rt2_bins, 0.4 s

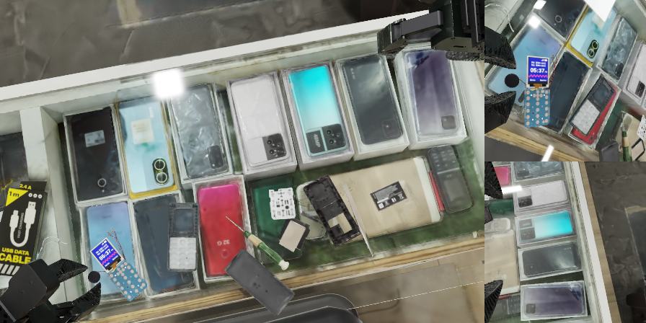R 454 -305 189, 10 22 -97, -17 -96 -24, 95. L 255 233 16, 29 -50 -82, -87 -50 0, 31. Camera 156 3 1054, 22 -5 -97, -20 -98 0

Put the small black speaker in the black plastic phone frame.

0 128 128 128 128 128 128 0 129 128 125 128 128 128 174
